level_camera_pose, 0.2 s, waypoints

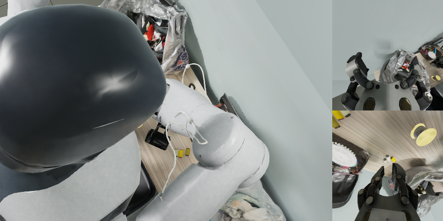R 4 1133 298, 1 99 15, -92 -5 39, 21. L -90 875 658, 95 30 8, 9 -1 -100, 121. Camera 1204, 0 97 25, 100 0 0
R501783325501599515408495539021 L478719414595530508509499400121

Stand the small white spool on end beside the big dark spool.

R503784325493595532404485522020
